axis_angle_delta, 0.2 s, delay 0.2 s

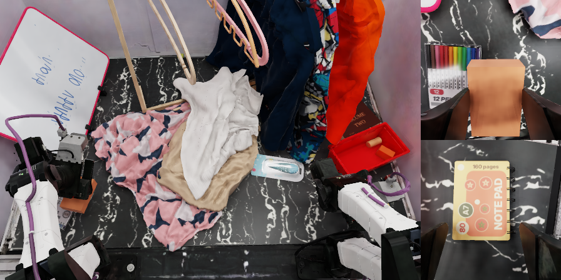R 142 -400 41, 15 -81 -56, -98 -18 -1, 87. L 198 369 96, 50 -8 -86, -20 -98 -2, 60. Camera -173 8 957, 51 0 -86, -2 -100 -1

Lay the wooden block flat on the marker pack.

right position: 0.4 0.1 -1.5; rotation: 0.63 0.46 -0.62 0.8; gripper: 8.8
left position: 1.6 4.4 -1.0; rotation: 0.34 -0.79 -0.51 9.4; gripper: 4.7
